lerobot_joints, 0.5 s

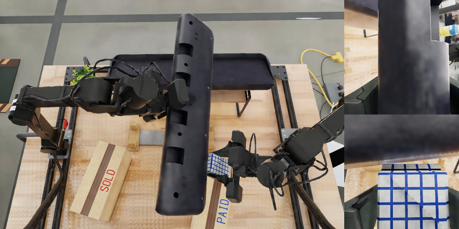R joints 37 77 66 -26 39 28, -131 -94 274, 15 88 -45, 98 -19 -5, 54. L joints -5 98 109 -44 -19 -87, 18 -20 372, 28 -82 -50, -9 -54 84, 55. Camera -305 13 1015, 41 0 -91, 0 -100 0
{"right_j1.pos": 37.1, "right_j2.pos": 76.6, "right_j3.pos": 65.7, "right_j4.pos": -25.6, "right_j5.pos": 39.0, "right_j6.pos": 28.4, "right_grip.pos": 66, "left_j1.pos": -4.6, "left_j2.pos": 98.0, "left_j3.pos": 108.8, "left_j4.pos": -43.8, "left_j5.pos": -19.4, "left_j6.pos": -87.5, "left_grip.pos": 68}

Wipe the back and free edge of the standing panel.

{"right_j1.pos": 30.5, "right_j2.pos": 71.1, "right_j3.pos": 61.3, "right_j4.pos": -24.1, "right_j5.pos": 33.7, "right_j6.pos": 24.5, "right_grip.pos": 49, "left_j1.pos": -4.6, "left_j2.pos": 98.0, "left_j3.pos": 108.8, "left_j4.pos": -43.8, "left_j5.pos": -19.4, "left_j6.pos": -87.5, "left_grip.pos": 49}
